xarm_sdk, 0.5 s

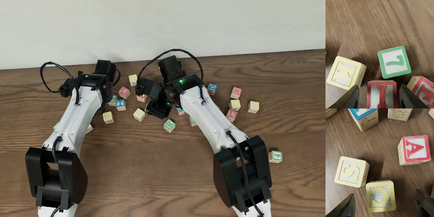R 536 10 49, 22 50 -84, 91 -41 -1, 57. L 553 250 41, 23 58 -78, 91 -42 -4, 40. Camera 168 -15 749, 45 -2 -89, -7 -100 -1
right.set_servo_cartesian([536.0, 10.0, 49.1, -179.5, -33.3, 65.7])
right.set_gripper_position(518)
left.set_servo_cartesian([552.8, 249.8, 41.2, -176.7, -38.5, 63.0])
left.set_gripper_position(368)

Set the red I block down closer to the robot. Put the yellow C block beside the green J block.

right.set_servo_cartesian([534.6, 13.4, 22.4, -179.2, -33.9, 67.4])
right.set_gripper_position(519)
left.set_servo_cartesian([553.6, 250.9, 28.5, -178.4, -39.6, 65.5])
left.set_gripper_position(357)
